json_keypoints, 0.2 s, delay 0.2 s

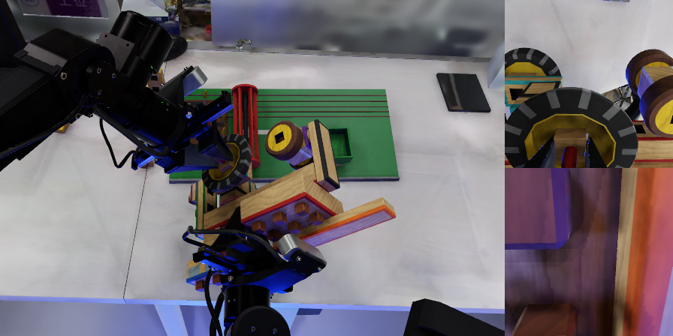R 290 3 162, 100 8 4, 9 -66 -75, 31. L 348 45 217, 11 -67 -73, 10 -73 68, 20. Camera -1 -2 701, 57 1 -82, 8 -100 4
{"right": {"points": [170.5, -6.2, 156.5, 287.8, 20.2, 181.0, 292.2, -13.4, 142.5]}, "left": {"points": [334.3, 125.7, 305.5, 349.6, 30.9, 230.9, 345.6, 59.7, 204.0]}}

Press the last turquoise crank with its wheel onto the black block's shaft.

{"right": {"points": [167.7, 1.7, 170.9, 284.1, 25.6, 190.6, 287.5, 13.9, 174.7]}, "left": {"points": [323.4, 120.0, 296.3, 342.0, 34.6, 213.4, 339.7, 49.3, 200.1]}}
